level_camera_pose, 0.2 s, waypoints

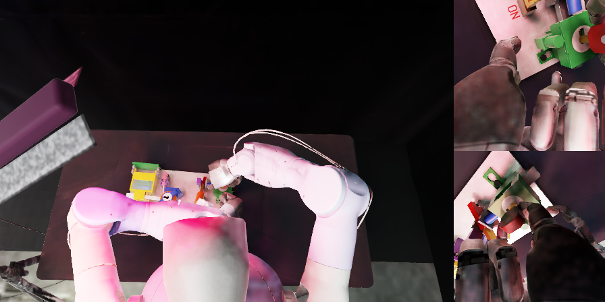R -18 1098 359, 1 98 18, 100 0 -4, 30, tips -52 -70 199, -49 -109 200, -28 -74 101, -8 -76 93, 11 -84 84. L -26 1126 290, -36 73 58, 91 12 41, 66, tips -57 57 198, -55 137 198, -28 79 96, -7 80 91, 12 87 82. Camera 1201, 0 91 41, 100 0 0
R495774340501598518600500496030t500500500i500500500m500500500r500500500l500500500 L494781323464573558591512541066t500500500i500500500m500500500r500500500l500500500

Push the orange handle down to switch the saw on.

R495775340501598519600500496000t500501500 L493781323464573558591512541068
